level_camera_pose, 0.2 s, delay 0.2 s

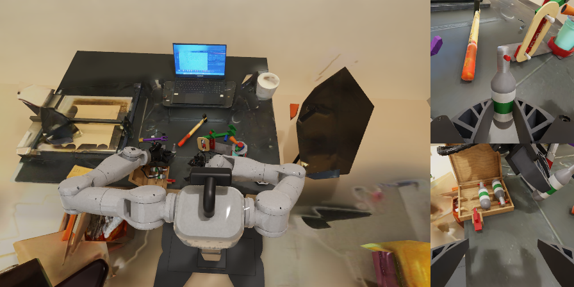R -136 1164 504, -72 67 21, 28 0 96, 85. L -232 1170 613, 66 61 44, 69 -25 -68, 26. Camera 1261, 1 86 50, 100 -1 0
R466791376428567521528500596085 L442792403566561544569475432026

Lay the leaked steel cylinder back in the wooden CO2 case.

R466791376429567521528500596086 L438793396555583506547476415000
